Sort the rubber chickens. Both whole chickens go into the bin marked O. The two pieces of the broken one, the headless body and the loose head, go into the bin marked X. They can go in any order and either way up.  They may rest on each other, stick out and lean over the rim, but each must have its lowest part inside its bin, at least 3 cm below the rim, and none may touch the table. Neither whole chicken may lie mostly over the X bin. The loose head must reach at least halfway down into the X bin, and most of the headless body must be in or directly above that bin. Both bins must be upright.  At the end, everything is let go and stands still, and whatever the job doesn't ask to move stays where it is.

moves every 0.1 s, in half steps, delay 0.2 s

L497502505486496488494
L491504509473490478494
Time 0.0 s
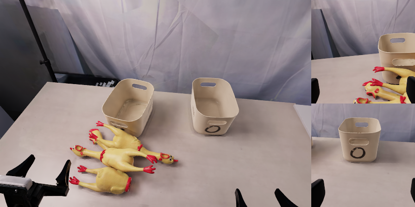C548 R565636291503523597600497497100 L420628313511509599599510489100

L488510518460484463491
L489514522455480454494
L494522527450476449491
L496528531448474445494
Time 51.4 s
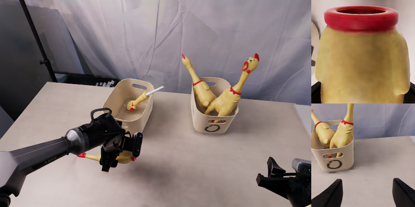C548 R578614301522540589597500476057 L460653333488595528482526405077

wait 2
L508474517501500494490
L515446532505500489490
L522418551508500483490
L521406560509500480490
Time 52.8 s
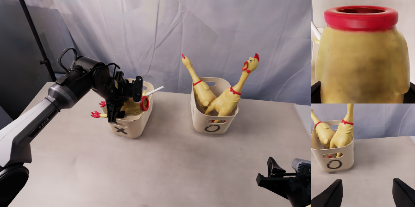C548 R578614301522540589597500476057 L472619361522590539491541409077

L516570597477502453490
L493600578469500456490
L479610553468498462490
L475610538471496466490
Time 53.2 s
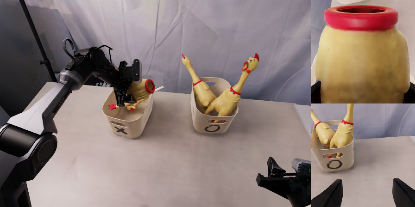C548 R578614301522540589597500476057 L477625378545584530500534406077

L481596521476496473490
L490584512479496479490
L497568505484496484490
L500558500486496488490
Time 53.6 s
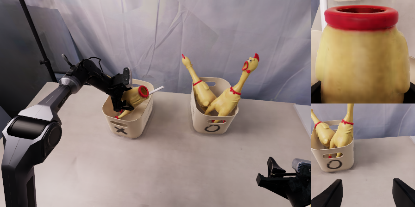C548 R578614301522540589597500476057 L473641383558579517506517402077

L500538502491496491490
L499524504493496495490
L499514504497496496490
L499510504
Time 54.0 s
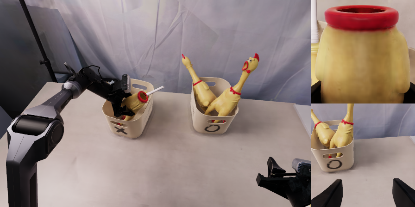C548 R578614301522540589597500476057 L473649382563577512507510401077

L499508504
L497508505
L496508503
L498506502
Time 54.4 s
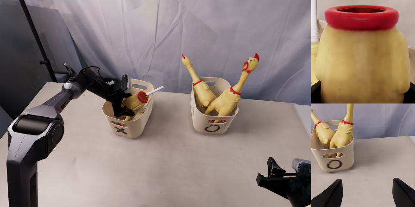C548 R578614301522540589597500476057 L473649383563576513507510401077

L500506500
hold
hold
hold
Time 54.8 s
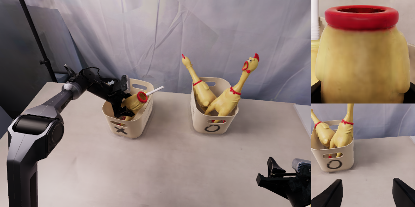C548 R578614301522540589597500476057 L473650383564576513509510401077

hold
L500498500500500500524
L500498500500500500524
L500500500500500500520
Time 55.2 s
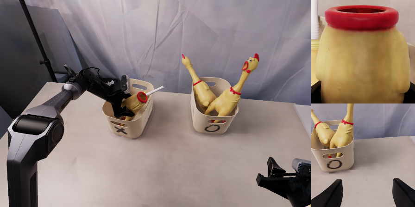C548 R578614301522540589597500476057 L473650383564576513509509401078

hold
hold
hold
hold
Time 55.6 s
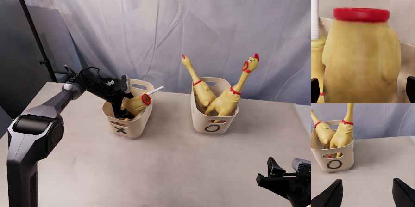C548 R578614301522540589597500476057 L473650383564576513509509401099

L490488497502496502500
L479476495505492503500
L464454487505492503500
L453438482504494501500
L442426478506492501500
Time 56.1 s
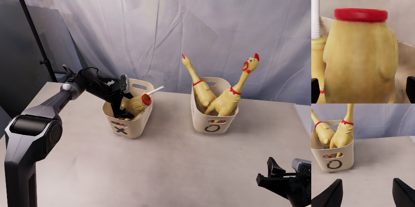C548 R578614301522540589597500476057 L472648382563576515510511401099

L440420474506492501500
L440420476510492501500
L443420480512492502500
L462450485508494501500
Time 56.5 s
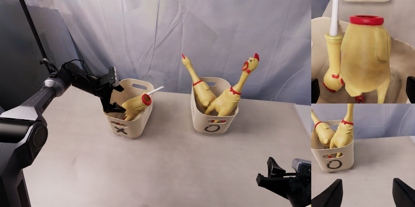C548 R578614301522540589597500476057 L464636381563574523516517403099

L480478489
L493500491
L497504492
L497502492
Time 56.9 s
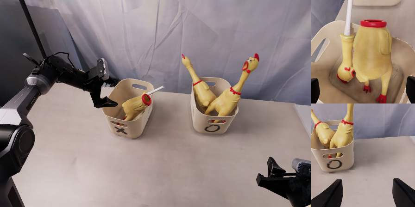C548 R578614301522540589597500476057 L458627380562573529519522404099

L497502492
L497502494
L497500496
hold
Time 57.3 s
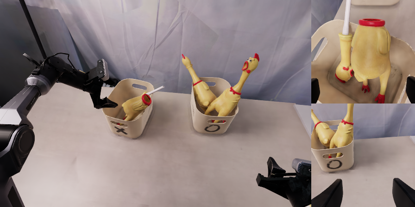C548 R578614301522540589597500476057 L458627379562573528519521404099

hold
hold
hold
hold
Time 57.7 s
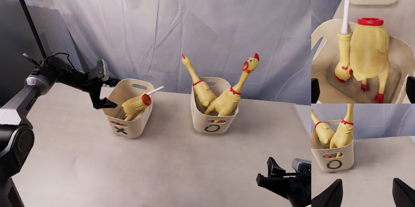C548 R578614301522540589597500476057 L457627379562573528519521404099

hold
hold
hold
hold
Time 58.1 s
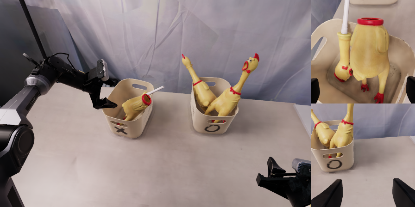C548 R578614301522540589597500476057 L457627379562573528519521404099

hold
hold
hold
hold
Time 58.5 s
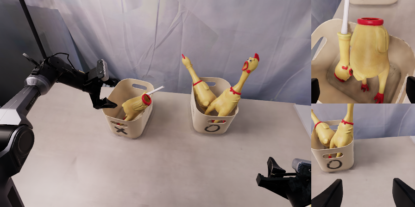C548 R578614301522540589597500476057 L457627379562573528519521404099

hold
hold
hold
hold
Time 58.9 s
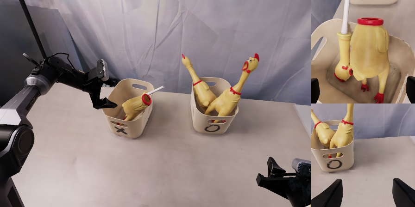C548 R578614301522540589597500476057 L457627379562573528519521404099

done
